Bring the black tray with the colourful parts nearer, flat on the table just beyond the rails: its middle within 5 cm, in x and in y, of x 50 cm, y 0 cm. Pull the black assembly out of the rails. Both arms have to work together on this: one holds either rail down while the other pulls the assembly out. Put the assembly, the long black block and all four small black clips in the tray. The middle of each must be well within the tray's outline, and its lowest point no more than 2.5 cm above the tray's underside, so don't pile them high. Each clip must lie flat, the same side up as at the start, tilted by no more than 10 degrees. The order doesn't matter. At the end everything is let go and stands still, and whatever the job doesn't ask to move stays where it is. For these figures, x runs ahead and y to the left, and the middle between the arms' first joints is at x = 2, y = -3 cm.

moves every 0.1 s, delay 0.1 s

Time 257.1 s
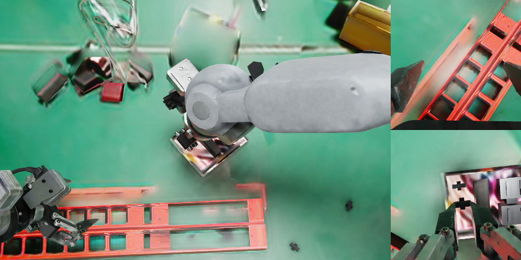C568 R496731339486598516576500564018e578605307 L449717307545582535561501421088e366630211

R501524498
R501520499
R501513500
R501509500
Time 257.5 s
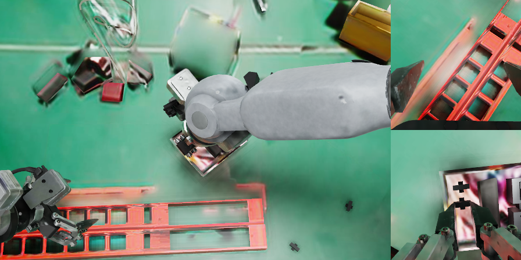C568 R496739339486598516577500564018e576609308 L449717307545582535561501421088e366630211

R500504501e495497501
Re495495500
R502500502501501500514
R502500501500501500508
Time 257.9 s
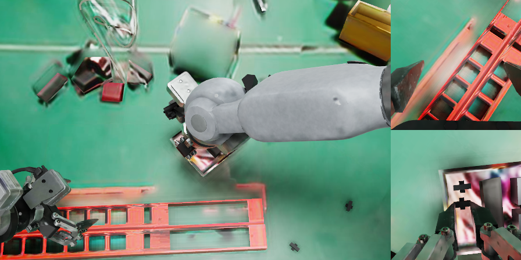C568 R496740339486598516577500564019e575609308 L449717307545582535561501421088e366630211

R502500500500500500506
hold
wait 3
R501479500
R500459500
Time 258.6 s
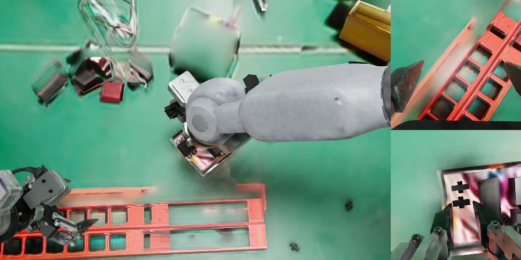C568 R497738338487598515577501564026e576607308 L449717307545582535561501421088e366630211

R504467497501505500509
R510487491501510500509
R526500472499520500507
R539501462499529500500
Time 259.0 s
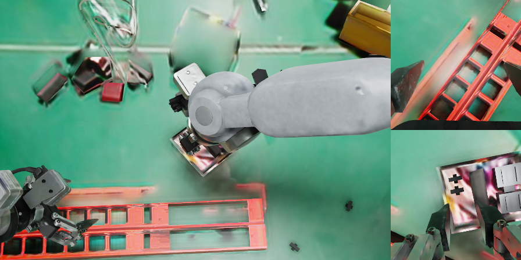C568 R501729335489598519587500549034e583603305 L449717307545582535561501421088e366630211

R546502453499532500500e545520490
R546501451499534500500e550533487
R543502446498535502500
R542502447498534502500
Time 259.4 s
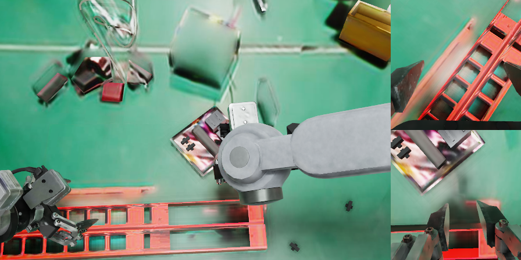C568 R520729317500597523600500499034e599611300 L449717307545582535561501421088e366630211

R544506449498534501500e542540478
R545510451498534500500e543548474
R539518451497532501500
R535522456498529501500
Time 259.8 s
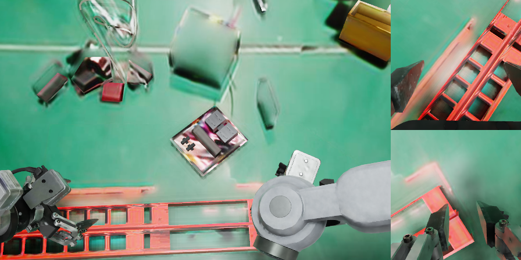C568 R537733299510598520587501451034e613624291 L449717307545582535561501421088e366630211

R526519469498520500500e523531477
R518514478498511500500e518528479
R506507489499506501500
R502502494
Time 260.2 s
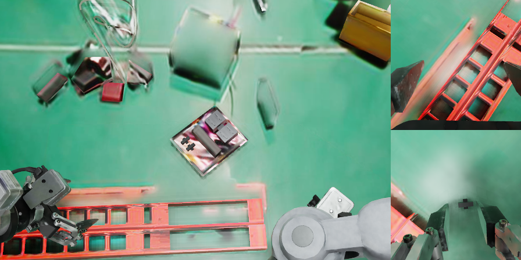C568 R545739290514598516575500434034e619633284 L449717307545582535561501421088e366630211

hold
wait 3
R499508500
R499515500
R500514500
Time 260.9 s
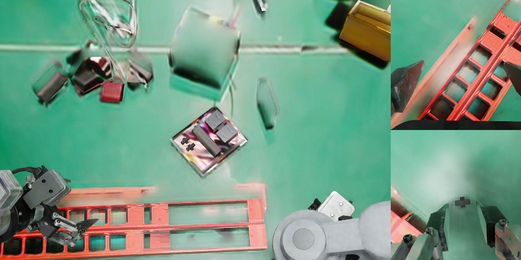C568 R545741291513598516575501434034e620635283 L449717307545582535561501421088e366630211

R501510499e502514495
R500505500e502511494
R500503498
R500501500500500500466
